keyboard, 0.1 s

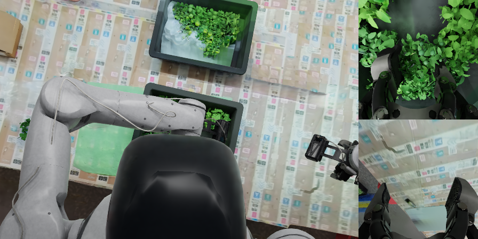R 461 1114 58, 0 100 0, 44 0 90, 90. L 24 1214 155, 1 100 0, -21 1 -98, 45. Camera 1276, 0 99 16, 100 0 0

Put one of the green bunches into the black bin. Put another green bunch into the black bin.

L> f2 x45
